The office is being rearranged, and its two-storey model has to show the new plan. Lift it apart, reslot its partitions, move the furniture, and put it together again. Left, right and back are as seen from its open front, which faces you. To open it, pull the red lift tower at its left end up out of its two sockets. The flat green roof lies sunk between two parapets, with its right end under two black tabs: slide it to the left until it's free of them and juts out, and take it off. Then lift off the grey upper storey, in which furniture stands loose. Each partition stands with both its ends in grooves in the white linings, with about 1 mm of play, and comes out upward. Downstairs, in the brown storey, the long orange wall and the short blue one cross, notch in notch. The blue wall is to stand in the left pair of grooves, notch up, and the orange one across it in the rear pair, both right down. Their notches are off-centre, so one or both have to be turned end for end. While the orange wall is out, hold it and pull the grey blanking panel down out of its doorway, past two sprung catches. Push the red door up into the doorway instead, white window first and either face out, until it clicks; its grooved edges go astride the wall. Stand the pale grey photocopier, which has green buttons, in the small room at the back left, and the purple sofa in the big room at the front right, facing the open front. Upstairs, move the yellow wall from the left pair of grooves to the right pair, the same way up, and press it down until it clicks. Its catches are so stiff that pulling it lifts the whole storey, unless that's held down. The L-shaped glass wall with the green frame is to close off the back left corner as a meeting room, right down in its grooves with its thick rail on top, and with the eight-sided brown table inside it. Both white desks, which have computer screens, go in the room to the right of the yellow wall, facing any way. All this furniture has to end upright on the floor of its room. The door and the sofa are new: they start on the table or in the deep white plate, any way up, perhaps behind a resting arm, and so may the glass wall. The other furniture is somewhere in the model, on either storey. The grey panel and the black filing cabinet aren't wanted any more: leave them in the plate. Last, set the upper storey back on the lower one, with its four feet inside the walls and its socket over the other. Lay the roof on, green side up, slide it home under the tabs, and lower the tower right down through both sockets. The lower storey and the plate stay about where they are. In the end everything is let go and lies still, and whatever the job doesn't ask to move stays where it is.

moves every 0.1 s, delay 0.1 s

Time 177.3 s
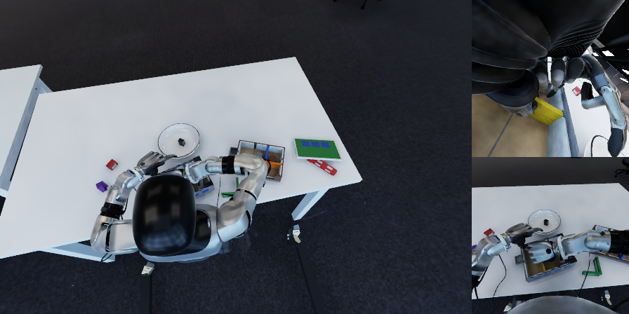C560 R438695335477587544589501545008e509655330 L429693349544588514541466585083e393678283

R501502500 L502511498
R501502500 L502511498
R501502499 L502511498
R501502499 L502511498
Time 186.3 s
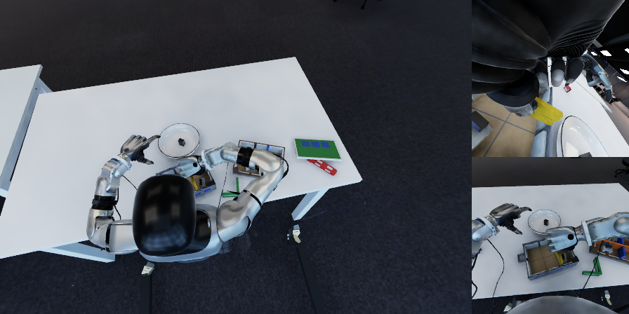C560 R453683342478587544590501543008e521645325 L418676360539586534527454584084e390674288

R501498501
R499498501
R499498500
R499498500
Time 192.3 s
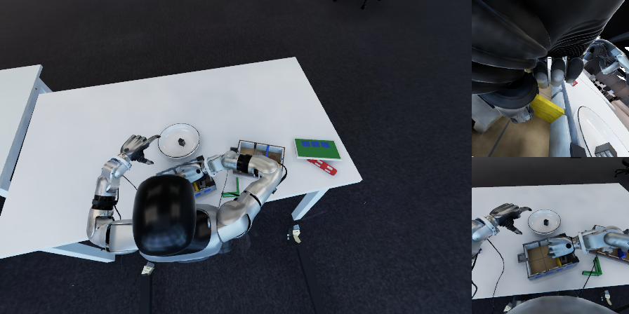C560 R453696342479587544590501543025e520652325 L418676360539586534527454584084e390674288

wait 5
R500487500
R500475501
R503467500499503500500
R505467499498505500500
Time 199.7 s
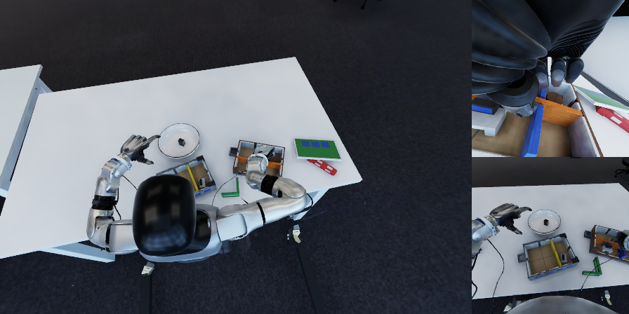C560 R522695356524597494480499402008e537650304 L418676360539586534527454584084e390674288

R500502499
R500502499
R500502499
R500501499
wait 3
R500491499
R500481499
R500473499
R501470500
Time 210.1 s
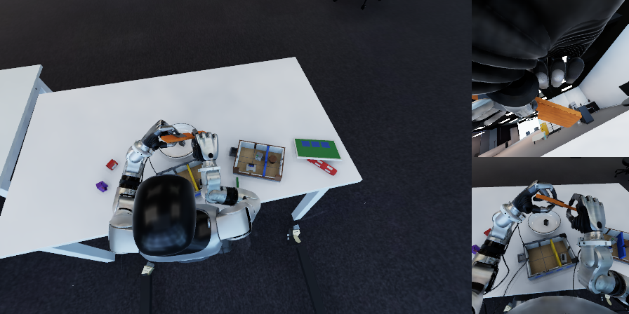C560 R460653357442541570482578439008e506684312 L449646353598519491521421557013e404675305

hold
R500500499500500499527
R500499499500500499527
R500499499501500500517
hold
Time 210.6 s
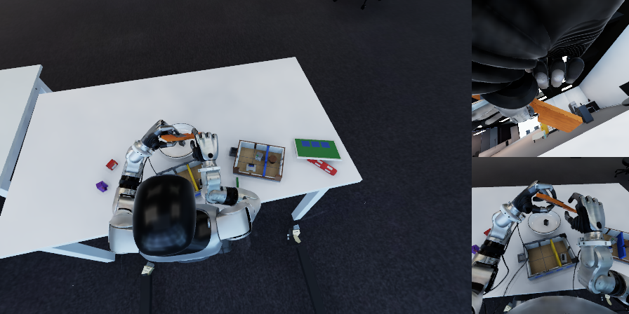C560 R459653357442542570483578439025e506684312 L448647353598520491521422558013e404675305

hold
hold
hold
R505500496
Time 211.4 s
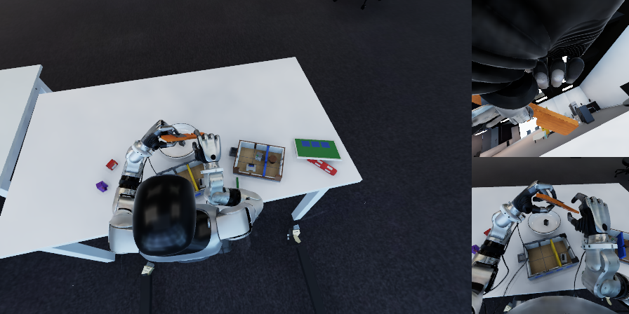C560 R462652354441542569483578439027e510684310 L448647353598520491522421558013e404675305

R509496495510497494500e522499486
R505497497508496494500e518500486
R502496497511495494500
R502494498514494492500
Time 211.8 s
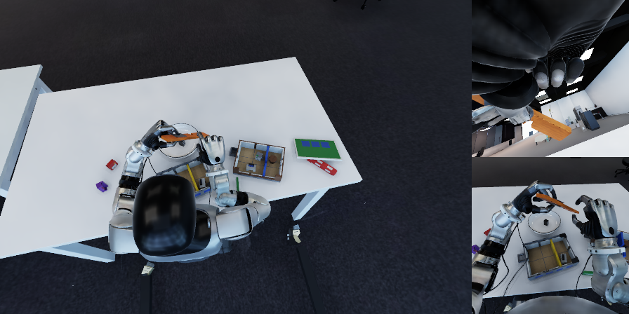C560 R465652353442540571490583445027e515683307 L448647353598520491522421558013e404675305

R502498498516493489500
R500496499517492489500
R500498500517492489500
R501498501517492489500
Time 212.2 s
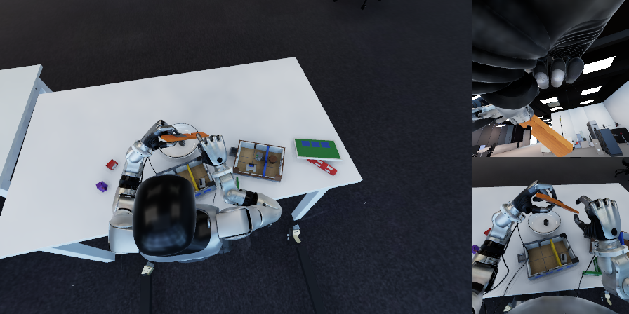C560 R465651352441534573506592462027e523679304 L448647353598520491521421558013e404675305

R502499501517493489500
R502498501517493489500e512488496
R502499502517493489500e510489497
R502498502518493489500
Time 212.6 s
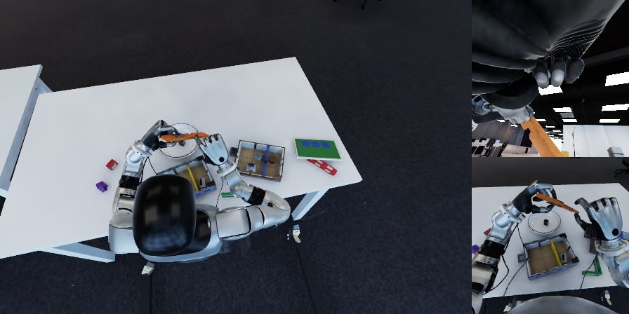C560 R465651352438527574522596483027e529673302 L448647353598520491521421558013e404675305

R503499502518493488500
R503498502518493488500
R503498502517494488500
R503497502518494488500
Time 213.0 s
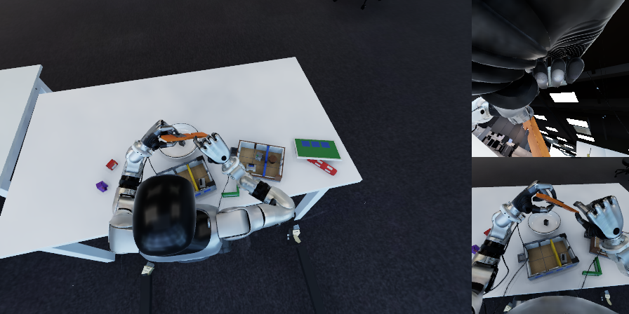C560 R465651352433521572537592507027e532668303 L448647353598520491521421558013e404675305

R503497502518494487500
R503498503518494487500
R503499503517494486500
R502500502517494486500
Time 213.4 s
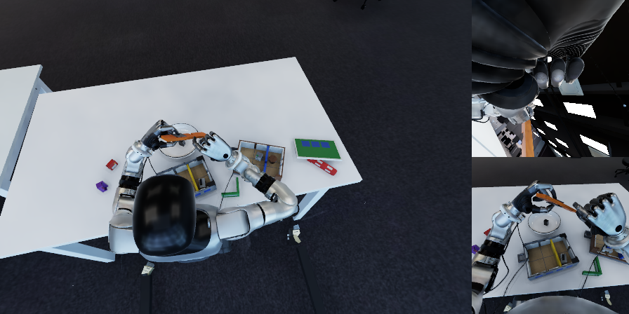C560 R465650352430517570547584527027e533664305 L448647353598520491521421558013e404675305

R503501502516495486500
R503500503516495486500
R503500503516495486500
R503499503517495486500
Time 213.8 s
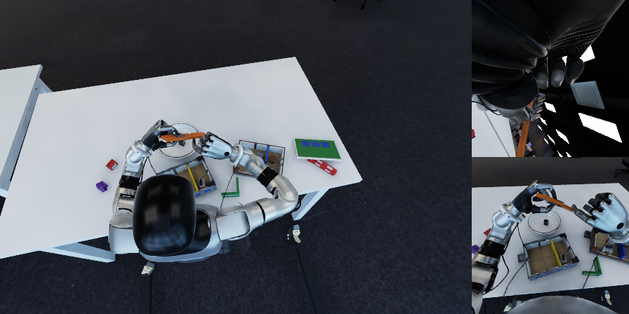C560 R465650352427515567557568547027e533660308 L448647353598520491521421558013e404675305

R504500504516495486500
R504499504516495486500
R504499504516495486500
R504499504517496486500
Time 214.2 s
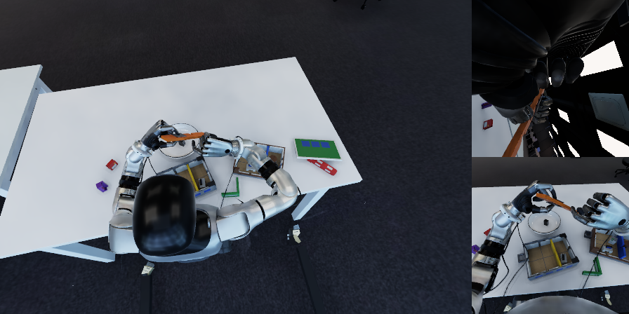C560 R465650352423515563562544565027e532656311 L448647353598520491521421558013e404675305

R504499504517496486500
R504499504517496486500
R504498504516496486500
R504498504516496486500
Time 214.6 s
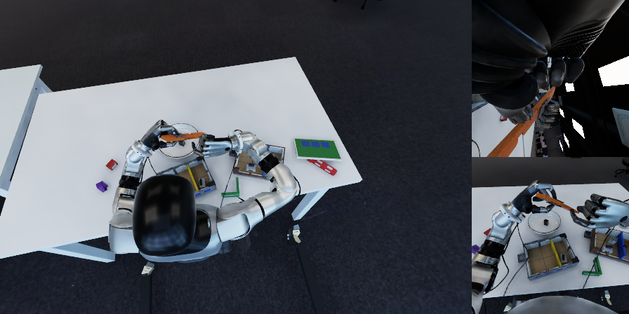C560 R465651351421515560562523575027e531653314 L448647353598520491521421558013e404675305

R504498504516497486500
R504498504516497486500
R503498504517497486500
R503497504517496487500
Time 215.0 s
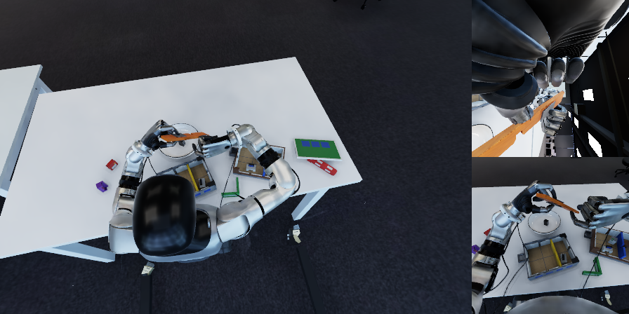C560 R465651351420518558558497581027e530650316 L448647353598520491521421558013e404675305

R503497504516497487500
R503497504516497487500e499480501
R503497503516497487500e499478500
R503499503516497487500
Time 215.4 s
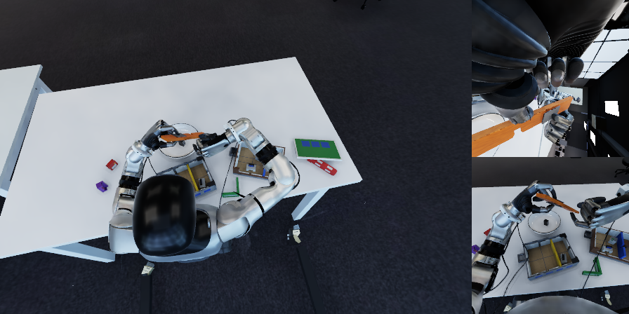C560 R465650352420520557549468581027e529644317 L448647353598520491521421558013e404675305

R502501502514497488500
R502500502513497489500
R502501502511498490500
R502502503510498491500
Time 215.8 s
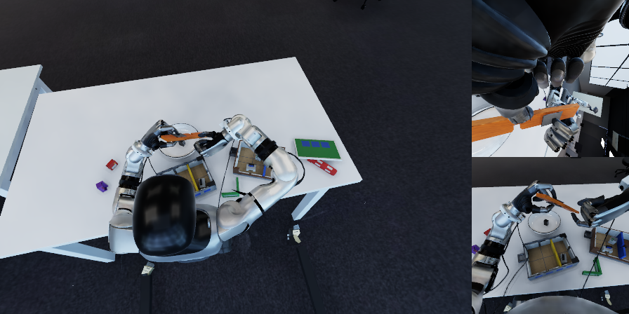C560 R465649352421522557540450577027e528636316 L448647353598520491521421558013e404675305

R503501503506499495500
R503501504
R502499504
R501495504
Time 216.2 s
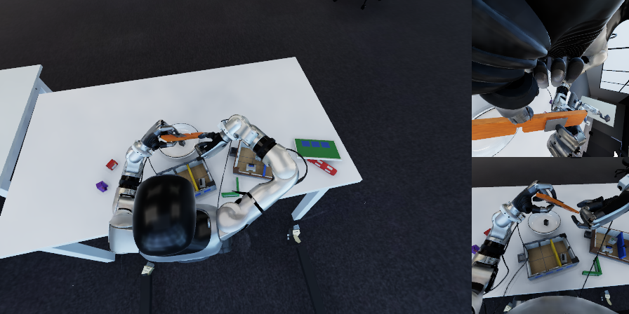C560 R466651351421525556534443574027e527631315 L448647353598520491521421558013e404675305

R501494504502502502500
R501494504502502502500
R501495503
R500495502
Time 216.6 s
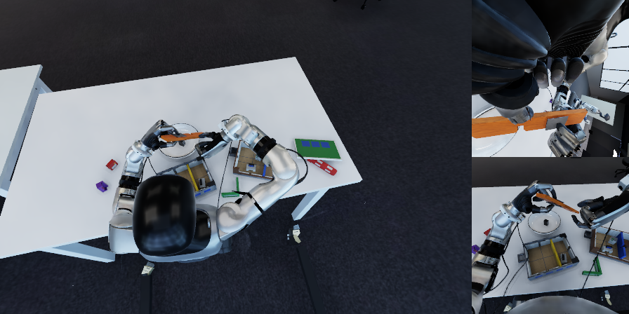C560 R466651352421524557536443574027e528631315 L448647353598520491521421558013e404675305

R500496501
R500498501
hold
R500499500504499497500
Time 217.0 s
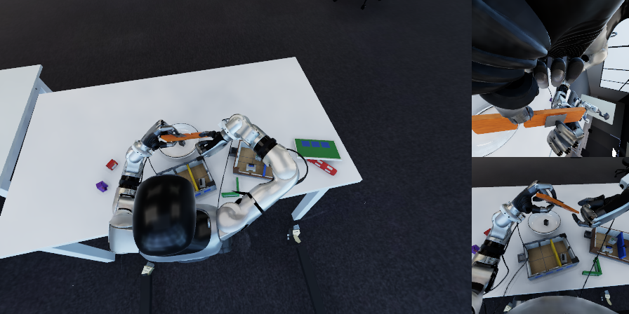C560 R466650352421523557536442573027e527630315 L448647353598520491521421558013e404675305

R499500500508498493500
R501504500509497490500
R502510499507498489500
R503513499508498488500
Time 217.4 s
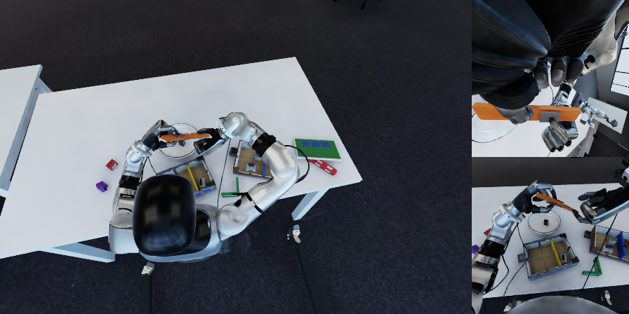C560 R465647353421521558530431566027e526624313 L448647353598520491521421558013e404675305

R503512499510498486500
R504513500505499490500
R506514501500501495500
R505511501497501499500
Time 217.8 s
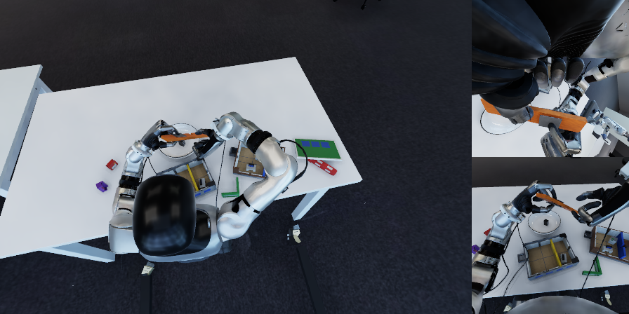C560 R465648352422523559520420557027e521616311 L448647353598520491521421558013e404675305

R503507500
R501504500
R502505500
R502504500
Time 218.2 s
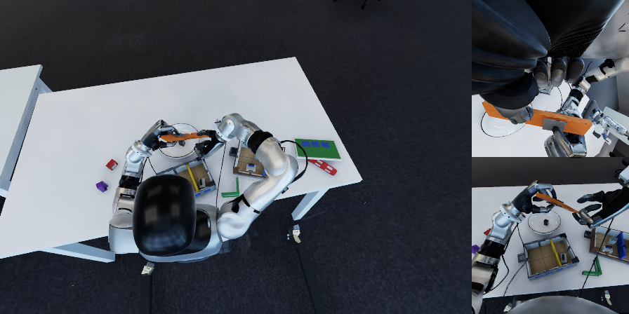C560 R466649352422524558519421558027e521616311 L448647353598520491521421558013e404675305

R501503500
hold
hold
hold
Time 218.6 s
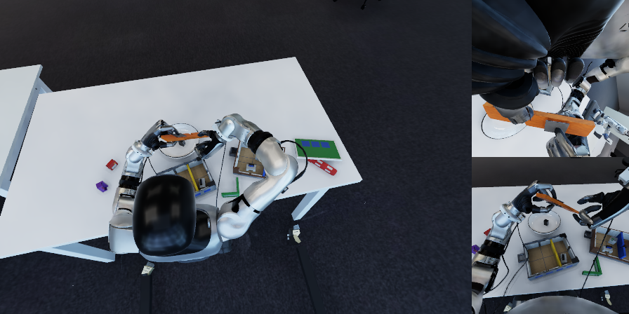C560 R466650352423524558519421558027e521616311 L448647353598520491521421558013e404675305

hold
R494500501497501501500
R487501503495502502500
R488499503496502502500
R489496505498502503500
R490497506499502503500
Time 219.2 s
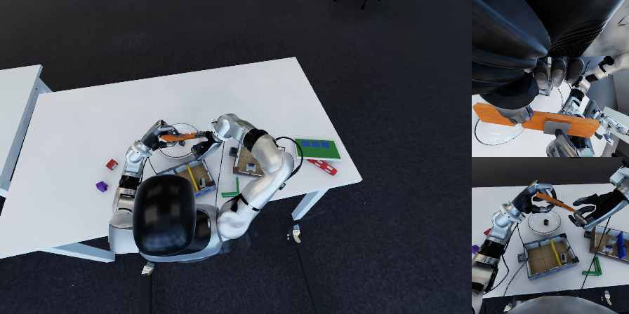C560 R463651353423527558519424562027e519615313 L448647353598520491521421558013e404675305

R489498507499502503500
R493496506
R494496505
R493497506
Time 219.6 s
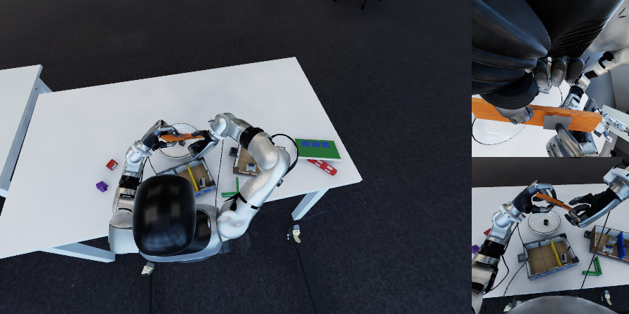C560 R460652354423527558520425563027e517616315 L448647353598520491521421558013e404675305

R492498506
R492497507
R494496506
R496495504500501502471
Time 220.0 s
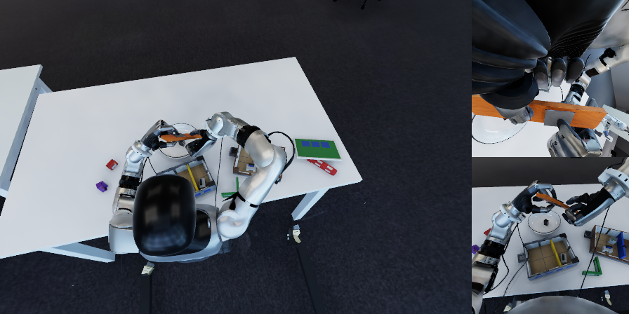C560 R458653356423528558520425563027e515616317 L448647353598520491521421558013e404675305

R498495502500501502471e496496499
R498496500500500501494e497496498
R498497499
R498497499
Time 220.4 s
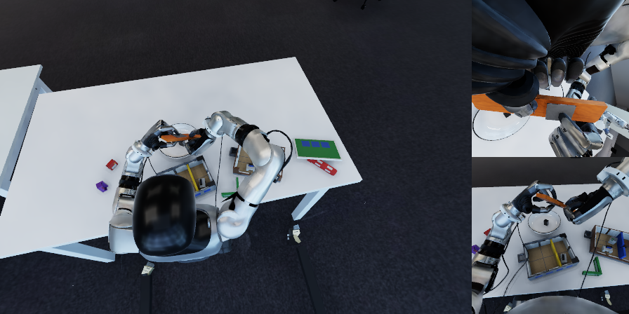C560 R458652357424527559522425562008e514615317 L448647353597520491522421557013e404675305

R498497499
R498497499
R498497499
R498497499
R499498499
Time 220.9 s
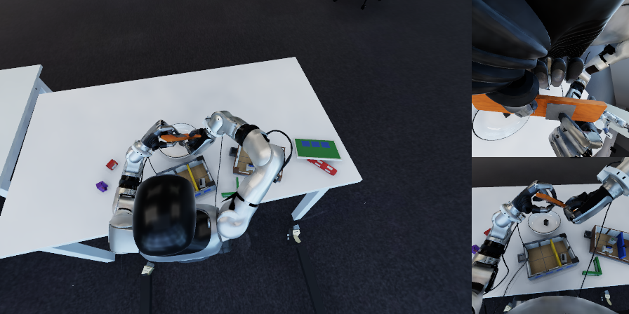C560 R458652357424527559522425562008e514615317 L448646353598520491521421557013e404675305

R499498499
hold
L498502501
L496503503
L494504505
L493504506
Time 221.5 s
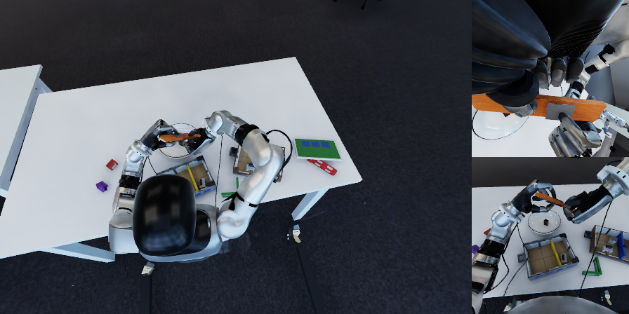C560 R457652357424526560523425562008e513615317 L448646353598520490522420556013e404675306

L492505507
L491505507
L487507510
R501501499 L484507512498498499491
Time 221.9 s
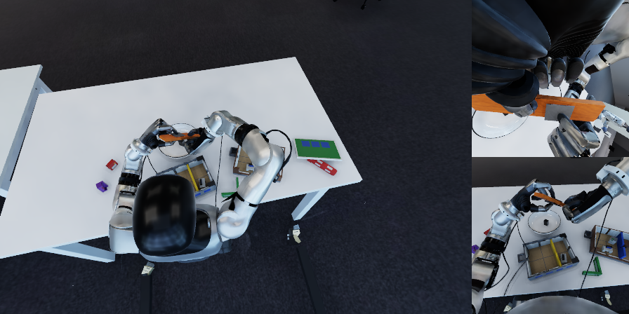C560 R457651357424526560523425562008e513615317 L446647355598519490521420556013e404673307

L487507510
L491506506
L494504504
R502502503 L495501501
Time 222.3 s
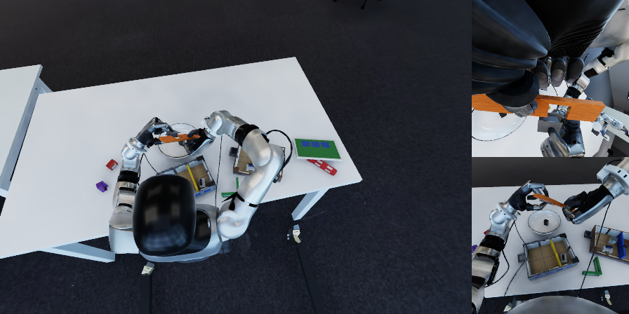C560 R457651356422526557521425563008e514615317 L442649358598519492520422558013e405672309

R502502504 L494501503
R502502503 L493502503
R502501502 L493502503
R502501502 L496501501
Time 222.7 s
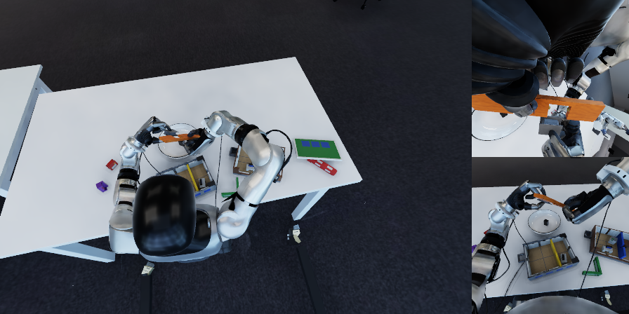C560 R457651356423527558522425563008e513615317 L440649360598519491521421558013e405670311

R501501501
L501500498
L501499498
L501499498
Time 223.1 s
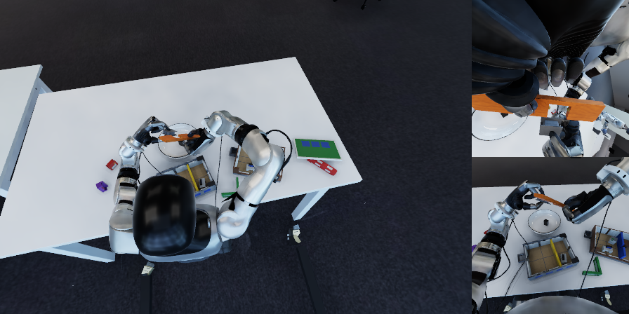C560 R457651356423527558522425563008e513615317 L439650360598519491520421558013e406670312

hold
hold
hold
hold
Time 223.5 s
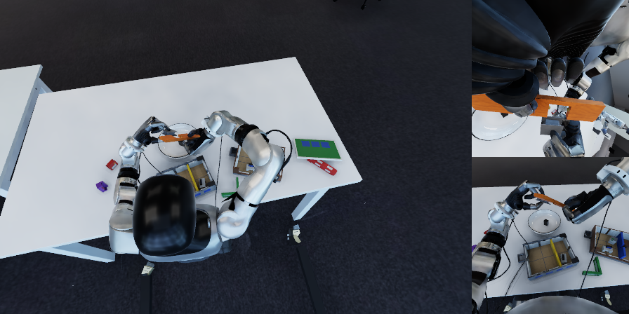C560 R457651356423527558522425563008e513615317 L439650360598519491521421557013e405670311

L500508506494494502491
L500515513489488504491
L501522518485484506491
L502522520485483506491
L500522521485482506491
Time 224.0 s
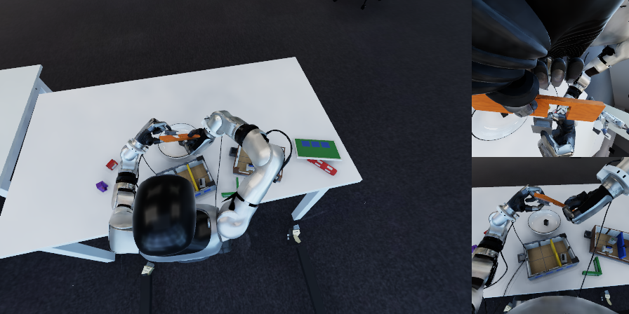C560 R457651356423527559522425563008e513615317 L439655364598522503514431571013e403673307

L499522521485482506491
L499523521485482506491
L499523521485482506491
L498523520484482506491
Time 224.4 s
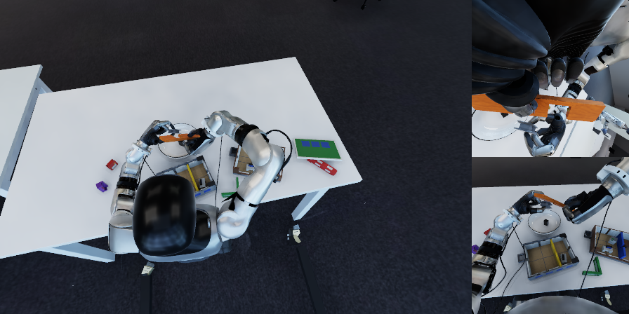C560 R457651356423527559522425563008e513615317 L439662371595529516503444582013e403675304

L499523520484482506491
L498524520484481506491
L498525520484481506491
L497524520485481506491
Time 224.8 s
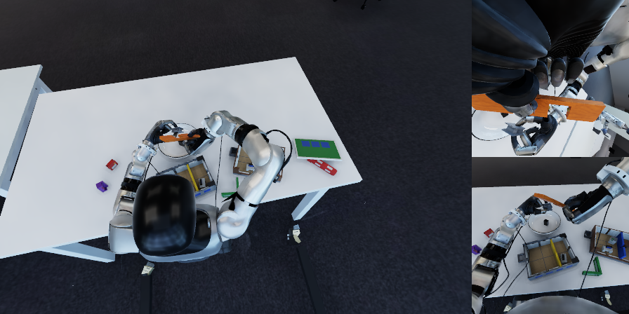C560 R457651356423527559522425563008e513615317 L440669377588538528488460591013e404677304

L497523520485481506491
L496523520485481506491
L496524520485481507491
L495518513490487505491
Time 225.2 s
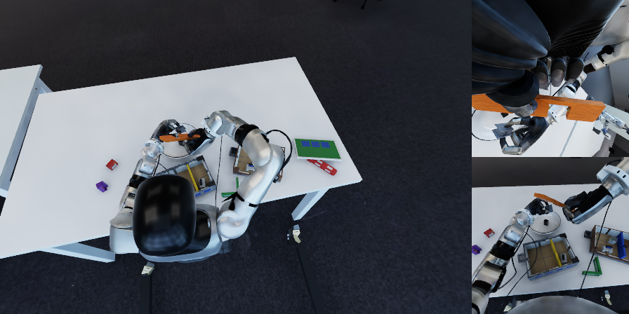C560 R457651356423527559522425563008e513615317 L441676384580548537472476593013e409676307

L494518511490488505491
L494516511491488505491
L496515512491488505491
L495512508494492504491
